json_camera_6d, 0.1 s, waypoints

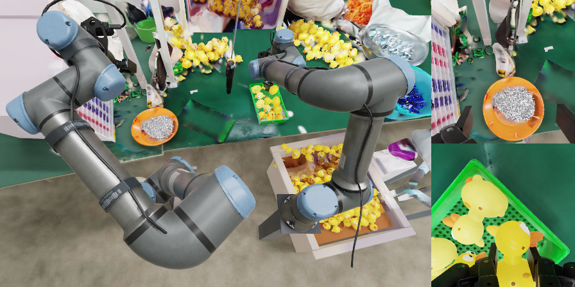R 282 -298 1217, 0 46 89, 62 -70 36, 34. L -325 -237 779, 0 -2 100, 100 -1 0, 88. Camera 1001, 0 -46 -89
{"right": {"position": [0.282, -0.298, 1.217], "rotation": [-0.786, -0.549, 0.286, 0.619, -0.697, 0.362], "gripper": 0.034}, "left": {"position": [-0.325, -0.237, 0.779], "rotation": [-0.008, -1.000, -0.020, 1.000, -0.008, 0.000], "gripper": 0.088}}

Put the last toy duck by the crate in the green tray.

{"right": {"position": [0.283, -0.287, 1.237], "rotation": [-0.785, -0.548, 0.288, 0.619, -0.696, 0.364], "gripper": 0.000}, "left": {"position": [-0.325, -0.237, 0.779], "rotation": [-0.008, -1.000, -0.020, 1.000, -0.008, 0.000], "gripper": 0.088}}
